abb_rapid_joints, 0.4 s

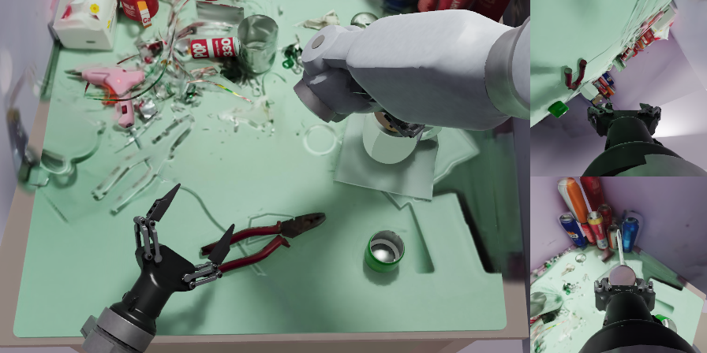R joints 44 83 -122 83 -154 25 47, 587 -230 119, 29 -40 -87, -81 -59 0, 77. L joints 94 -67 -12 -103 -148 24 13, 424 57 152, 84 -53 11, 34 68 65, 101. Camera 89 -17 1030, 39 -1 -92, -2 -100 0
T_ROB_R: MoveAbsJ [44.5,82.9,-121.8,83.2,-154.3,25.0,46.7], vmax, fine, tool0;
T_ROB_R: g_MoveTo 76.9;
T_ROB_L: MoveAbsJ [94.0,-67.1,-12.4,-102.8,-147.7,23.5,12.5], vmax, fine, tool0;
T_ROB_L: g_MoveTo 101.2;

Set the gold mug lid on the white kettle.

T_ROB_R: MoveAbsJ [43.9,83.8,-123.0,82.5,-153.2,24.8,45.4], vmax, fine, tool0;
T_ROB_R: g_MoveTo 58.6;
T_ROB_L: g_MoveTo 101.8;
